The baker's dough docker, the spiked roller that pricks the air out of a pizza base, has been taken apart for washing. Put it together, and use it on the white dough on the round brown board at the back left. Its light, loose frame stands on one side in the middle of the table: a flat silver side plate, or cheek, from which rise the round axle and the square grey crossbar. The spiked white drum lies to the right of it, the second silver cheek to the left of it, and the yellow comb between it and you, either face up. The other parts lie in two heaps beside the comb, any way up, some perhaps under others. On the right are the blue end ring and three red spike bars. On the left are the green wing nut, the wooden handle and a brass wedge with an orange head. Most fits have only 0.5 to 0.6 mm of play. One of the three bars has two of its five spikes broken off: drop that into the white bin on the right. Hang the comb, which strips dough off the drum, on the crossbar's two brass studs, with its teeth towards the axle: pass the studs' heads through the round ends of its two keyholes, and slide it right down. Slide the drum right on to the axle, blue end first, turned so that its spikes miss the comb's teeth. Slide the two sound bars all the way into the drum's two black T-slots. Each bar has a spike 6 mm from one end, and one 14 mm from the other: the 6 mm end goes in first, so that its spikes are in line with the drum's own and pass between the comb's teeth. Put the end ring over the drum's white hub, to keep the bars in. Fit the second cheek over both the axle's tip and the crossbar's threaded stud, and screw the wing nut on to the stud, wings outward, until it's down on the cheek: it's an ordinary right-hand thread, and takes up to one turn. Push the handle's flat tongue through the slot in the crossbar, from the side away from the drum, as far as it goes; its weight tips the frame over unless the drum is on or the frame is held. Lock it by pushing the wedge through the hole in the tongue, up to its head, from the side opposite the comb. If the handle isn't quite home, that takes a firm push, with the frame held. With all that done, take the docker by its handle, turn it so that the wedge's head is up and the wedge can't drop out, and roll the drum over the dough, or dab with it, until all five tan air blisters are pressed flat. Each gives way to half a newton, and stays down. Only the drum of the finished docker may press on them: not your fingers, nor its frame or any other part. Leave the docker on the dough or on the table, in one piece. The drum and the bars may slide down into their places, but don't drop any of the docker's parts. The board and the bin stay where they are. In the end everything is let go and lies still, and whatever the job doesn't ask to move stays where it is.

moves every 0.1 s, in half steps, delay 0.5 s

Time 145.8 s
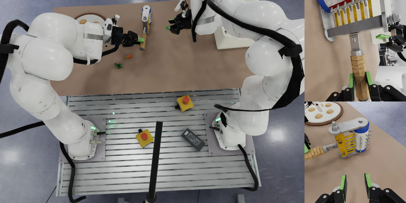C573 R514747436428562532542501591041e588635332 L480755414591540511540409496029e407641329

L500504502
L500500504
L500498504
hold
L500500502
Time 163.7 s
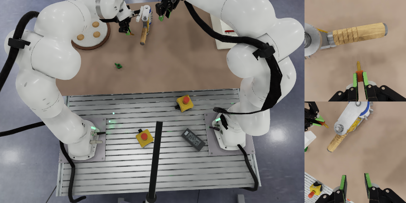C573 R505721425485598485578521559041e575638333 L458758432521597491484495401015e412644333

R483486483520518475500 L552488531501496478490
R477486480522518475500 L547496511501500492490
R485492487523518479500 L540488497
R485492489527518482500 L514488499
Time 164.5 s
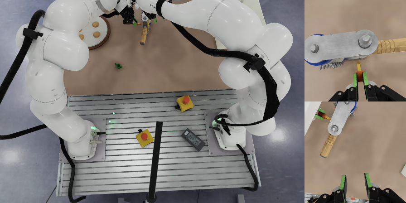C573 R501718421514599504591485540041e568639326 L473756445545589496491500400015e415649341

R483502485536512498500 L500492498
R487502487536512500500
R487504489534508502500
R485506489534508504500e506496474
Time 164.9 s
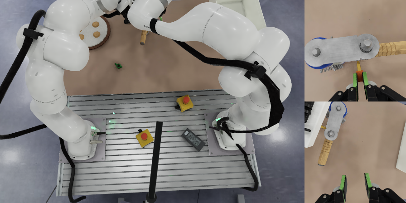C573 R497717419526594523592469524041e568639321 L472756445545589496491500400015e416649341

R485508489536506506500e508496472
R487508491538506508500
R487510491537504512500
R486510493535502512500
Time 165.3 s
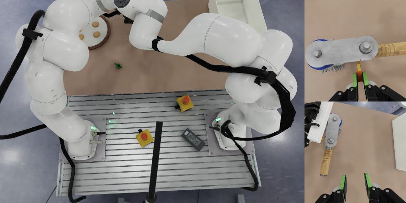C573 R494717416530585544593464507041e570638317 L472755445545589495491500400015e415649341

R487512491533500514500e496502462
R485512491533500516500
R485514491533496518500
R484516493533496520500
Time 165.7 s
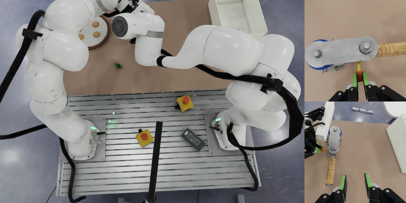C573 R491718414528572564595470493041e570637311 L472755445545589495490500400015e415649341

R484522493533494522500
R481526491533494520500
R477546486521496513500e444548434
R473562488508498507500e441548458
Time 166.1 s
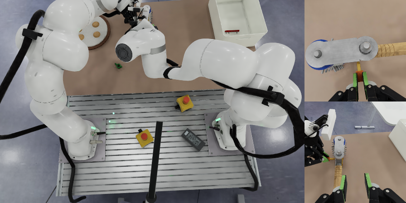C573 R488721412521557580598483487041e569639303 L472755445545589495490500400015e415649341

R474570498
R480566503
R486560503
R488546501
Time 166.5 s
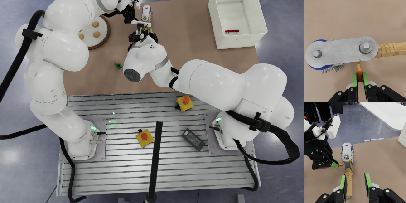C573 R484727410511541591599499488041e561645291 L472755445545589495490500400015e415649341

R491534509
R495526516
R497522518
R495518512
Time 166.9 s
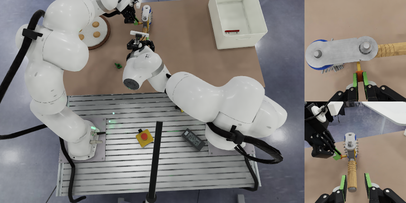C573 R481740410511541591599499489041e552652287 L472755445545589495490500400015e415649341

R493514508e484518493
R495514508e484518495
R495514508
R497512508
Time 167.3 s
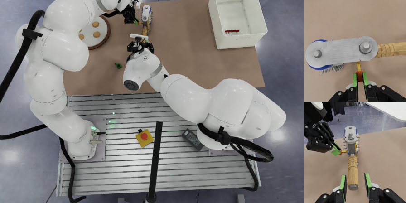C573 R481746413511541590599499488041e547657287 L472755445545589495490500400015e415649341

R495512508
R496508506
R494504500
R496500498
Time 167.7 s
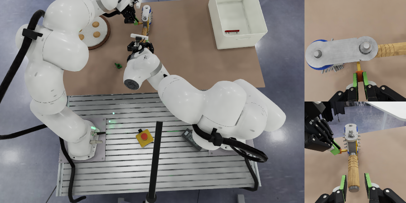C573 R481749414511541591599499489041e544659287 L472755445545589495490500400015e415649341

hold
hold
Re507482520
Re517466545
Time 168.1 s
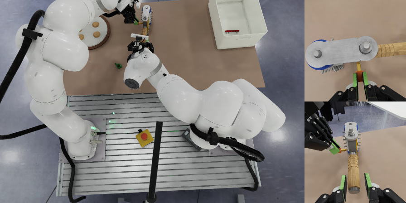C573 R480750415511541591599499489041e543660288 L472755445545589495490500400015e415649341

Re524452566
R500498506e526456570
Re524464566
R494496496e530462570
R494486500e537458583
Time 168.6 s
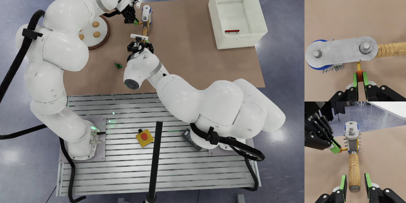C573 R480751414511541591599500489041e544659290 L472755445545589495490500400015e415649341

R496484506e540460589
R494486504e538468587
R490484499
R490478499
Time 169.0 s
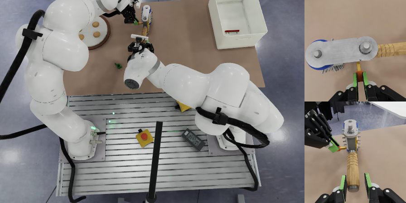C573 R481752415511542590599498488041e547652302 L472755445545589495490500400015e415649341

R494480500
R498486500
R500492502
hold
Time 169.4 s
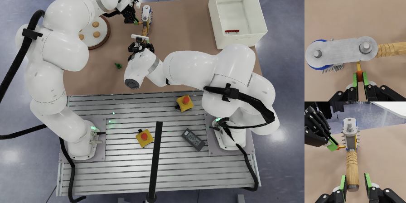C573 R481753415512542590599498488041e551648312 L472755445545589495490500400015e415649341

hold
hold
hold
hold
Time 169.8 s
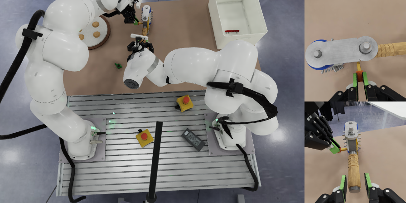C573 R480750416511542590599500489041e553647314 L472755445545589495490500400015e415649341

hold
hold
hold
hold
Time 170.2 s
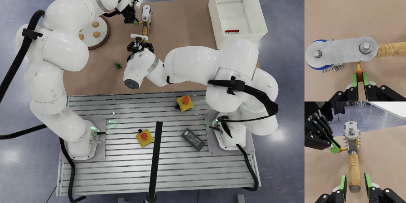C573 R480750415511541590599500489041e553646315 L472755445545589495490500400015e415649341

R501508518
R502514532
R500516532
R498512524
R499508518
R501510522
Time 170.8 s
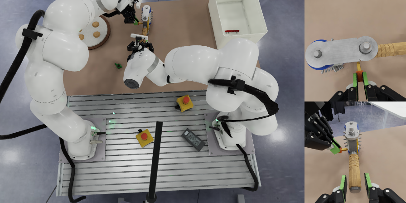C573 R481751417511541590599500488041e553647316 L472755445545589495490500400015e415649341

R499508516
R497506510
R499506510
R501508514
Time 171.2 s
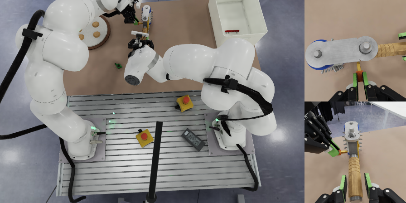C573 R481753421511541590599500488041e551648317 L472755445545589495490500400015e415649341

R499508516
R499506514
R497504508
R498502504
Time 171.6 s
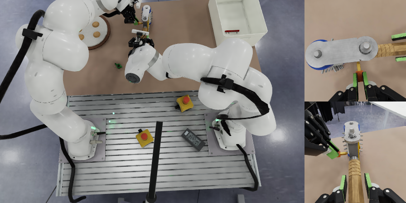C573 R481754424511541590599499488041e549650318 L472755445545589495490500400015e415649341

R498502502502500500460
R500502500502500500460
R500502500502500500462
R498498500500500500472
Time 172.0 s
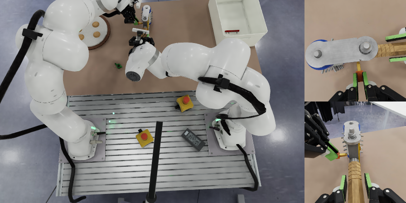C573 R481755426511541590599500489041e548651318 L472755445545589495490500400015e415649341

R500498500500500500473
R500498500500500500473
hold
hold
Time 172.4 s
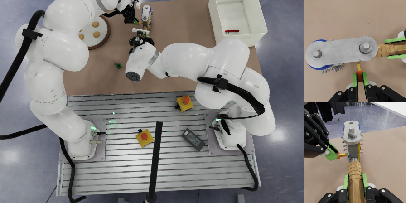C573 R481756426511541591599500489028e548651318 L472755445545589495490500400015e415649341

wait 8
L502500500498500502490
hold
L504500500498502502490
L504504500498504502490
L504502498
L504500500500502504490
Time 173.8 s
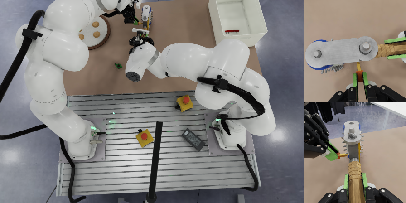C573 R481756427511541591599500489028e547651318 L472755445545589495491499400015e415649341

hold
hold
hold
hold
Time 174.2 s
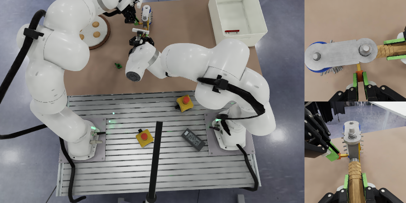C573 R481756427511541591599500489028e548651318 L472755444544590493489498401015e416650342

L504500500
L508500499
L512500499
L512500499
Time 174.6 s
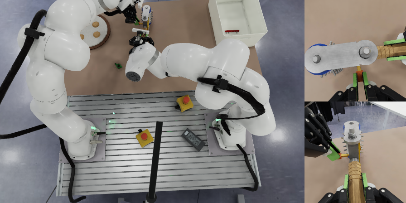C573 R481755427511541591599500489028e548651318 L473755444542590493488498401015e416650342

L512500501
L512500501
L508500501
hold
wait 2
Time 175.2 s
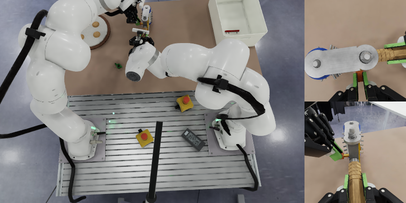C573 R481755426511541591599500489028e548651318 L475755444542590493489498401015e417650342

L504500500
L508500499
L512502499
L512502499
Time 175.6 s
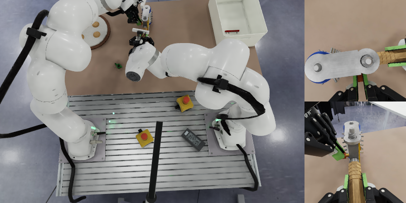C573 R481755426511541591599500489028e548651318 L476755444542590493489498401015e417650342

L510500499
L510500501
L506500500
L504500500
L502500500500500500514
L502500500500500500513
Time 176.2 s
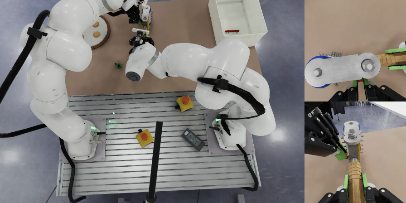C573 R481756426511541591599500489028e548651318 L478755444542590493488498401015e418650342

L502500500500500500513
hold
hold
hold
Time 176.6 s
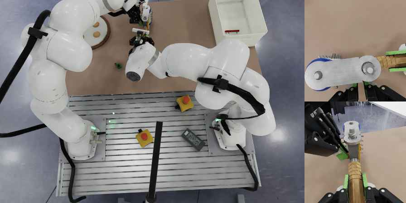C573 R481756426511541591599500488028e548651318 L478755444542590493488498401015e418651342

hold
hold
hold
hold
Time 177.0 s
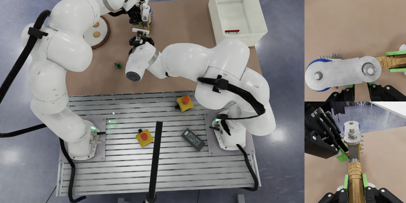C573 R481755426511541591599500489028e548651318 L479755444542590493488498401028e417650341

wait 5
L486462503
L472426506
L472398500
L486400495
L502450496482464503500
L500488498464426506500
L496510500459416507500
L504500500462416506500
L502494500461416508500
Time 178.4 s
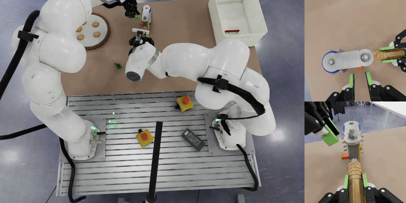C573 R481755426511541591599500489028e548651318 L475738445543590493489498401028e414647338

L500498498459416507500
L500498498459416507500
L500500500462416506500
L500498500462416506500
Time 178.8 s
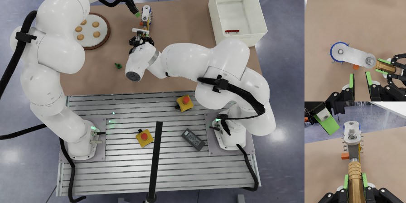C573 R481755426511541591599500489028e548651318 L475736445542590493546472416028e414647338

L500500498460416505500
L502500498459416507500
L502500498459416507500
L500498500461416508500
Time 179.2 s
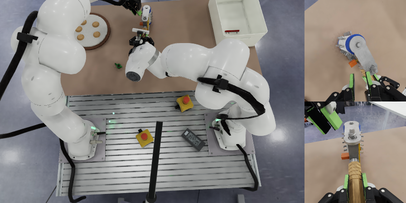C573 R481755426511541591599500489028e548651318 L474736445542590493588457480028e414647337

L500496498462416506500
L500498498462416506500
L500500496460416505500
L500500498459416507500
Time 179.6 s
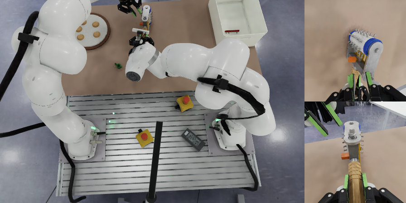C573 R481755426511541591599500489028e548651318 L474737444542591493584464541028e415647337

L500498498459416507500
L497452488478452505500
L491406477494488500500
L477382456500500500509
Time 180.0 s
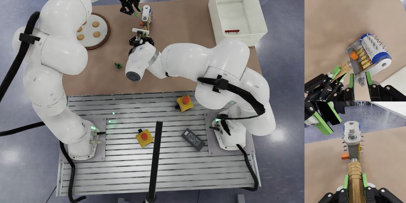C573 R481755426511541591599500489028e548651318 L474736444542591493541488590028e416647337

L468398444500502500509
L467428428500500506506
L461438415499496510500
L461462417501496512500
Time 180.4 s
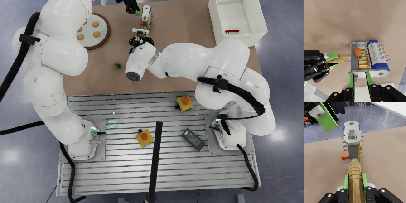C573 R481755426511541591599500489028e548651318 L475727442542591493505505600028e413645333

L467482424501498510500
L468500434499496512500
L483498459499498508500
L479504455502498506500
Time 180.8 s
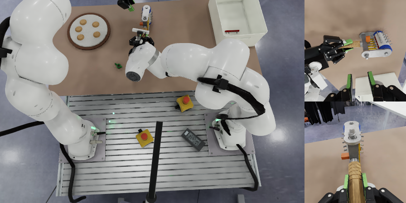C573 R481755426511541591599500489028e548651318 L467709429538592493504506600038e401638322

L471520446501498508500
L466524430501498510500
L477512454502498506500
L480524463501498508500
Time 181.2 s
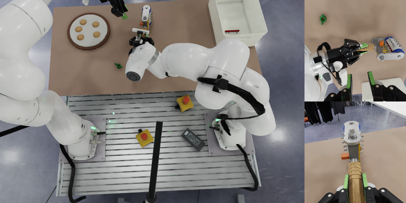C573 R481755426511541591599500489028e548651318 L462706416532595494502505600038e390636311

L481538457501496510500
L476546440501496512500
L479526461502498506500
L482534469501498508500
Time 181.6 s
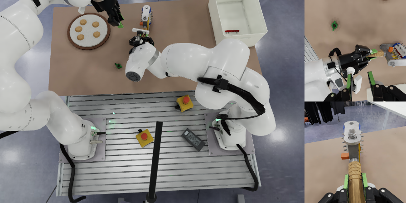C573 R481756426511541591599500489028e548651318 L456709406527596495500505600038e383636303

L484550469499498510500
L481566457501498512500
L486538473502498506500
L487538479502498506500
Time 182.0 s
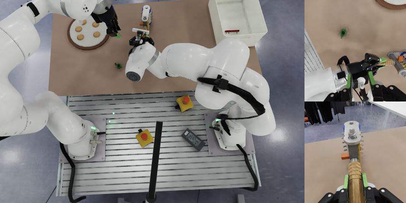C573 R481756426511541591599500489028e548651318 L453716397520598496497504600038e379636298

L487552479501496508500
L488574471501496510500
L493550482502498506500
L493546490499498508500
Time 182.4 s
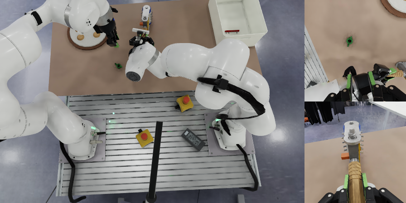C573 R481756426511541591599500489028e548651318 L450726391513599497496504600038e378637294

L491556491501498510500
L493572488501498510500
L497552490502498506500
L494536496
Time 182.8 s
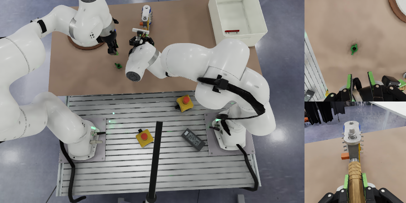C573 R481756426511541591599500489028e548651318 L448737386508600498493503600038e379636293

L496532498500500504500
L496534498
L498528498
L498520498502498502500
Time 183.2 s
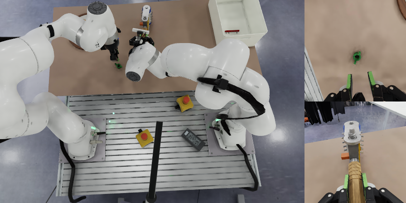C573 R481756426511541591599500489028e548651318 L447748384501600498492502600038e382636296

L496518496
L498516498
L496516498
L496516498
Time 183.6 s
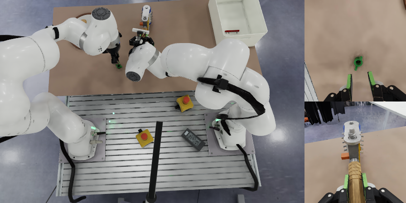C573 R481756426511541591599500489028e548651318 L447754384500600498491502600038e385635298

L498514498
L498508500
L498504500
hold
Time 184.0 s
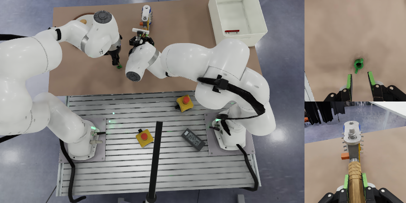C573 R481756426511541591599500489028e548651318 L446757384499600499490501600038e386635299

hold
L496520498
L496534498500500498500
L498538500502500496500
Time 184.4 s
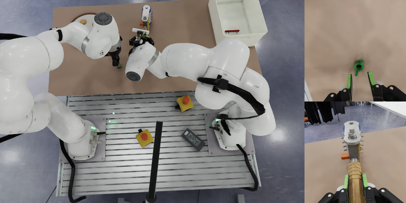C573 R481756426511541591599500489028e548651318 L446759384499600499490501600038e387635300

L500520500
L500514498
L500514498
L500520500
L500516500
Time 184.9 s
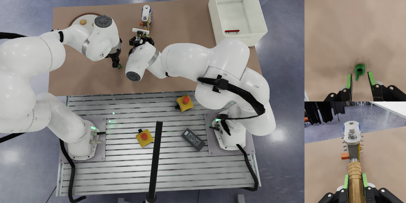C573 R481756426511541591599500489028e548651318 L446764384499600499491501600038e388635302

L500514500
L500508500
L500510500
L500510500
